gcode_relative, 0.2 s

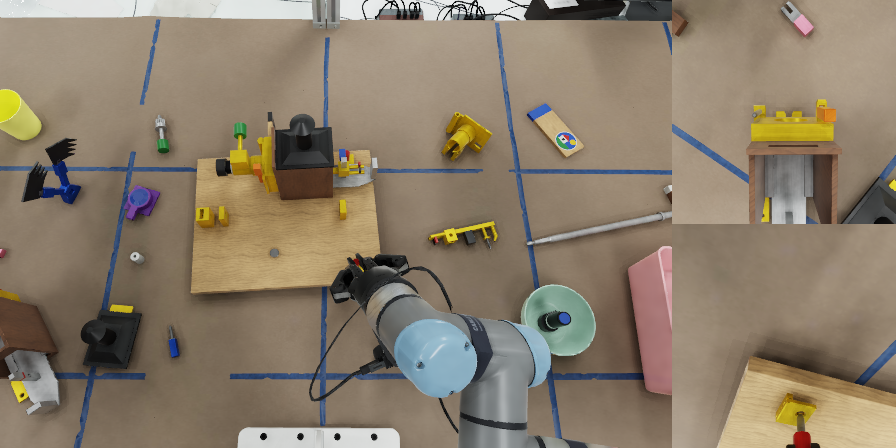R 381 -59 76, 56 24 -79, -40 92 0, 13. L 258 523 176, -6 -4 -100, 58 -82 0, 87. Camera 187 -18 796, 35 -1 -94, 0 -100 1

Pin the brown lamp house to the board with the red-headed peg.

T1 G91 G1 X0.4 Y0.6 Z0.2 A0.0 B0.0 C0.0 S0.1
T2 G91 G1 X0.0 Y0.0 Z0.0 A0.0 B0.0 C0.0 S87.2
